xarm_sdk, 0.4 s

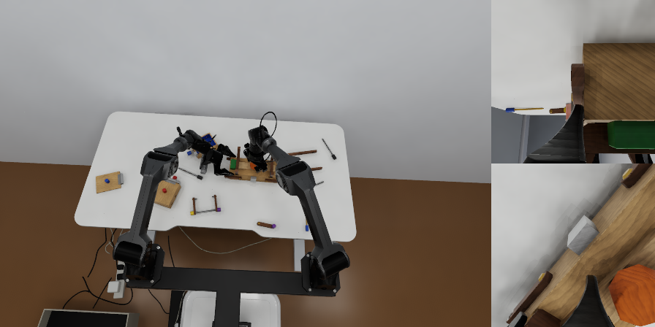R 438 -67 81, 1 1 -100, -81 -58 -2, 59. L 441 35 60, -3 -77 -64, 100 -4 0, 84. Camera -146 -27 1200, 47 0 -89, 5 -100 2
right.set_servo_cartesian([437.8, -66.9, 80.9, -179.0, 0.2, -54.4])
right.set_gripper_position(500)
left.set_servo_cartesian([440.8, 35.2, 60.0, -179.9, 50.1, 87.7])
left.set_gripper_position(715)

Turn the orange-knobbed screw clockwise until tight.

right.set_servo_cartesian([436.7, -67.2, 83.1, -178.6, -1.8, 0.3])
right.set_gripper_position(509)
left.set_servo_cartesian([440.9, 35.2, 60.0, -179.8, 50.2, 87.9])
left.set_gripper_position(649)
